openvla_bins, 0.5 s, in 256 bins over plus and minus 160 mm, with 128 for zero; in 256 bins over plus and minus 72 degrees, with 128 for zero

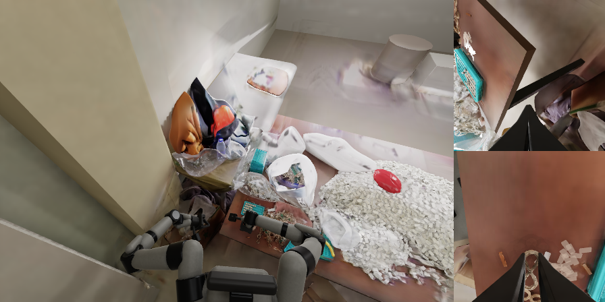R 111 453 1198, -7 62 78, 30 -73 61, 12. L -110 435 1198, 71 39 59, -69 51 51, 0. Camera 1257, 0 -63 -77

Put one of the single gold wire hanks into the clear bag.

135 76 126 138 136 153 19 128 128 128 128 128 128 0
